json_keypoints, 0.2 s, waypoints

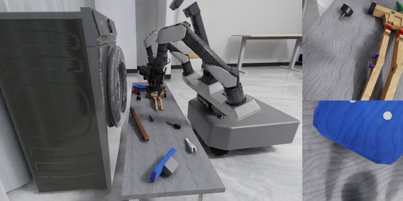R 269 -349 320, 2 0 -100, -36 -93 -1, 51. L 310 64 403, 5 -47 -88, -94 -33 12, 55. Camera 451 1023 770, -12 -92 -37, -99 13 -1
{"right": {"points": [267.0, -349.6, 440.3, 282.0, -316.0, 320.7, 256.9, -382.2, 319.9]}, "left": {"points": [303.2, 120.1, 508.7, 274.2, 51.9, 407.1, 344.8, 76.5, 398.4]}}

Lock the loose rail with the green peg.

{"right": {"points": [265.2, -349.1, 440.3, 280.0, -315.1, 320.6, 254.4, -382.5, 320.0]}, "left": {"points": [303.3, 120.2, 508.8, 273.7, 51.7, 407.2, 345.6, 76.7, 398.3]}}
